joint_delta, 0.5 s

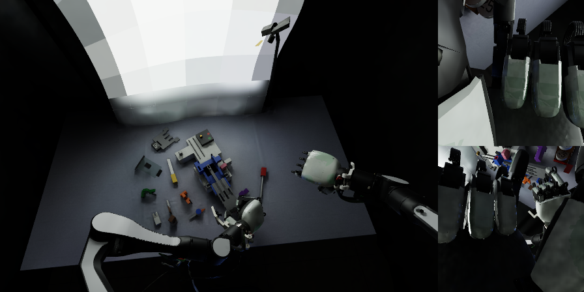R joints -65 -20 55 -34 58 -39, 356 -313 197, -32 36 -88, -67 -74 -6, 55, tips 50 116 67, 57 39 75, 21 75 0, 32 74 -16, 44 72 -32. L joints 35 -95 43 102 46 18, 317 -74 68, 15 9 -98, 42 -91 -2, 42, tips 37 -107 69, 40 -42 76, 15 -76 5, 30 -74 -7, 46 -73 -20. Camera 135 9 953, 45 -5 -89, -11 -99 0

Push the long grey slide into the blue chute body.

R500500500500500500506t500500500i500501500 L497514514502472494458t500500500
